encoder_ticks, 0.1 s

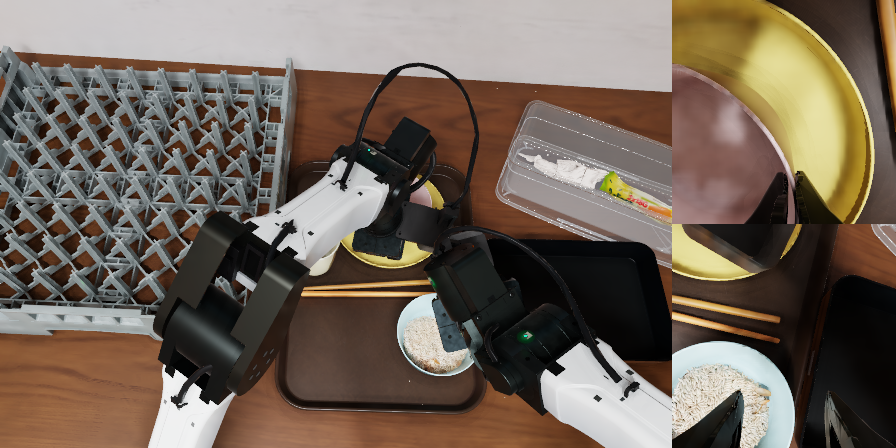R joints 40 78 47 -32 23 13, 287 -110 128, 57 -5 -82, 25 -94 23, 38. L joints -32 126 96 -47 3 68, 403 -6 59, 18 -16 -97, -97 14 -20, 3. Camera 15 54 846, 46 2 -89, 7 -100 1
2499,2938,2585,1683,2307,2200,38,1684,3479,3139,1518,2086,2817,3

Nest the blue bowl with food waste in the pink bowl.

2600,3006,2616,1655,2386,2382,35,1690,3489,3130,1526,2091,2828,0
